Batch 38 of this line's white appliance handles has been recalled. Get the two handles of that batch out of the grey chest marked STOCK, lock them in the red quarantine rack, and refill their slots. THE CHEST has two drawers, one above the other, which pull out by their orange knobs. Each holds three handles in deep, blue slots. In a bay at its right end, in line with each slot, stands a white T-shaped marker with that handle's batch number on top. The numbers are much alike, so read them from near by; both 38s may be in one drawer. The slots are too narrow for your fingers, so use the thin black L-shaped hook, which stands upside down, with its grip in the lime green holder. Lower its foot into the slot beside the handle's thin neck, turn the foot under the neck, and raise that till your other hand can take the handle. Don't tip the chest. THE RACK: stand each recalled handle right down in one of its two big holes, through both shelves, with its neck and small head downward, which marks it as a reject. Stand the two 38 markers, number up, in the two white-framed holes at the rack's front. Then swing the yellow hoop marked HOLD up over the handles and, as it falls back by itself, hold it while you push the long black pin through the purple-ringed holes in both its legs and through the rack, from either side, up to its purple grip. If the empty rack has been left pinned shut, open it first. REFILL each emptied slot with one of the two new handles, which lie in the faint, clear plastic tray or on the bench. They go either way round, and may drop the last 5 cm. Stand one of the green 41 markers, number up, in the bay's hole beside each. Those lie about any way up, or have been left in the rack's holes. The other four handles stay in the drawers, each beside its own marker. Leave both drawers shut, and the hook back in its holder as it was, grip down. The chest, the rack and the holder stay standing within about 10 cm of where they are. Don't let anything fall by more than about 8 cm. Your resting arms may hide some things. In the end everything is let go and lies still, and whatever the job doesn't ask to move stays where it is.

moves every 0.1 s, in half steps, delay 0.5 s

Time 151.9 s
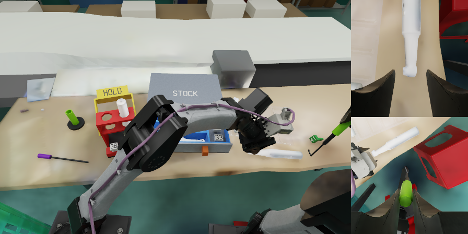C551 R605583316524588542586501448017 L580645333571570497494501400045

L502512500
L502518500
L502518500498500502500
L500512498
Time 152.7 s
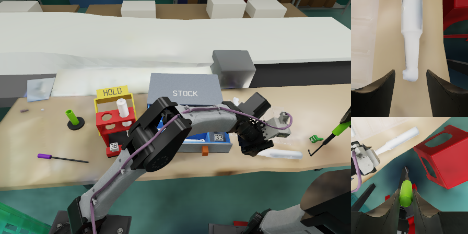C551 R605583316524588542586501448017 L580651333570571496493501400045

L502494500
L502494500
L502494500
L502494500
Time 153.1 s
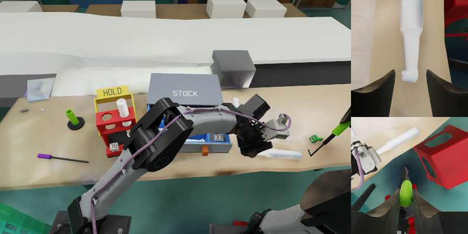C551 R605583316524588542586501448017 L580653333569572495493500400045

L502494500
L502494500
L502494500
L502494502
L502494500500500498460
L502494500500500498460
L502494500500500500475
L502494500500500500477
L502494502502500498477
L504496502502500498477
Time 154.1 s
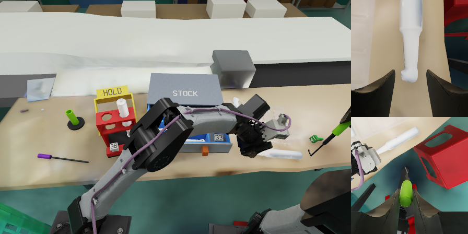C551 R605583316524588542586501448017 L580653333569572495493500400035

L504474502504500496490
L504450502505500492490
L511424507507500487490
L517398511510500481490
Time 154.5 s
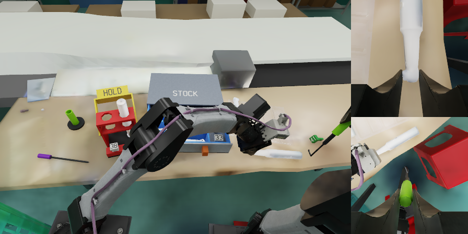C551 R605583316524588542586501448017 L579652333569572495493499400024

L515394509509500483490
L508396505507500487490
L502420502505500492490
L500442500503500492490
L498458498501500494490
L496466496
L494470497502500498490
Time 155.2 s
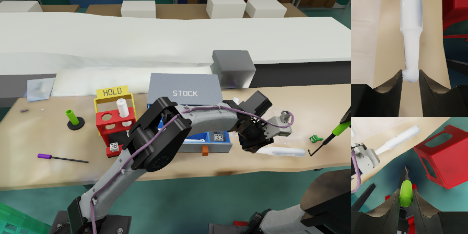C551 R605583316524588542586501448017 L581647334570571496493501400024

L492474495
L494474495
L494474497
L494472497
L494474497
L494474497
